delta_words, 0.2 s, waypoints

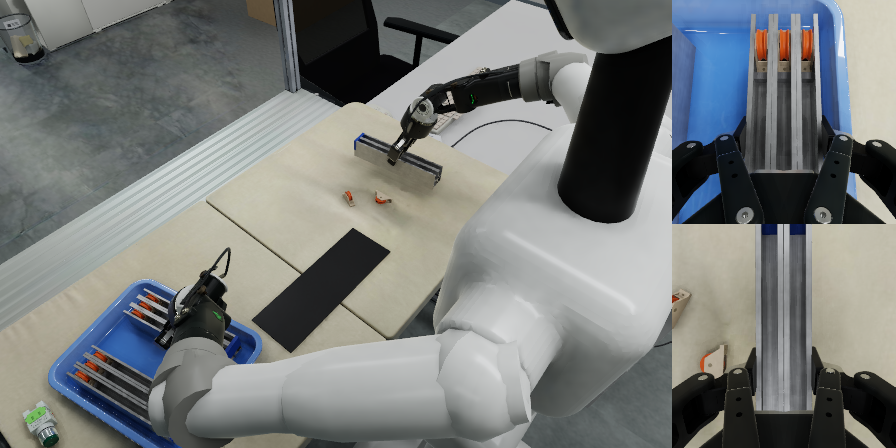R 154 797 942, -27 94 19, 59 0 81, 43. L -327 839 477, -48 84 25, 46 0 89, 64. Camera 881, 0 75 66, 100 0 0

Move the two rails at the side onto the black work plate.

R left 13 up 3 near 19 ccw 4 close 43 L right 0 cw 1 close 41
